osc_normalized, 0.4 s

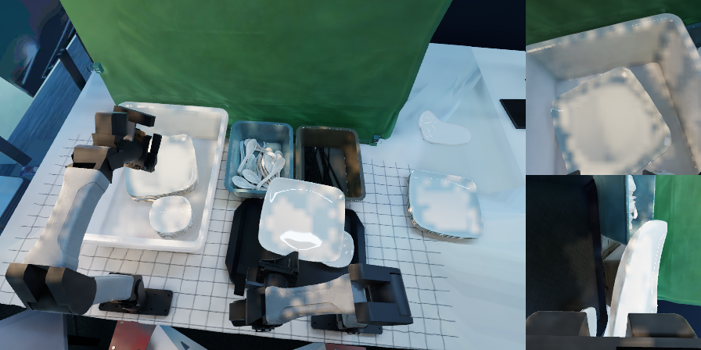R 129 -140 147, 91 -9 -40, 40 -7 92, 5. L 339 304 244, 69 -2 -72, -17 -98 -13, 62. Camera -112 -47 966, 51 2 -86, 7 -100 3

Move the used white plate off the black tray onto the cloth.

[0.129, -0.233, 0.032, 0.004, -0.008, -0.207, 1.00, -0.006, 0.044, -0.066, 0.174, 0.081, -0.239, -0.77]
